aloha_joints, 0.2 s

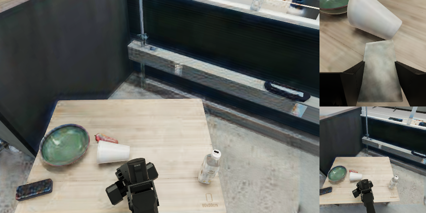R joints 11 97 52 -4 -12 -14, 410 119 58, 59 34 -73, 50 -87 0, 46. Camera 99 37 841, 65 -6 -76, -7 -100 3
[0.198, 1.696, 0.915, -0.067, -0.214, -0.241, 0.54]

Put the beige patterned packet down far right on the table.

[0.198, 1.668, 0.946, -0.125, -0.215, -0.242, 0.02]
